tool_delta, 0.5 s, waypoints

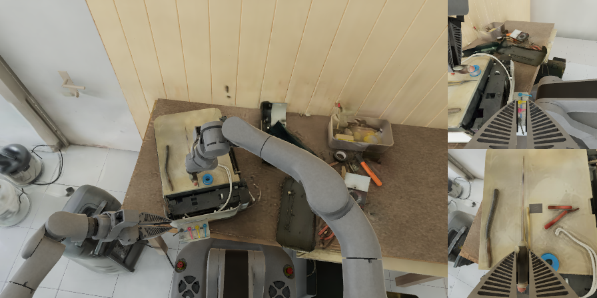R -98 1045 507, -24 95 18, 96 21 20, 18. L -177 1047 307, 76 62 20, 23 4 -97, 14. Camera 1277, 1 87 50, 100 -1 0

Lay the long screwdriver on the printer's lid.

R500468547499499500487 L500500500500499501501
